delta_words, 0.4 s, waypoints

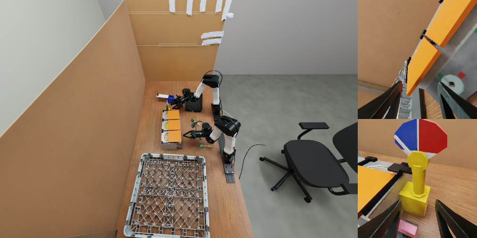R -60 952 888, -89 29 -36, -37 1 93, 50. L 50 938 551, -99 14 -2, 11 87 47, 52. Camera 1060, 0 79 61, 100 0 0

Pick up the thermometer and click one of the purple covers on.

R left 3 up 4 away 1 tipleft 1 open 1 L right 0 tipaway 0 close 1
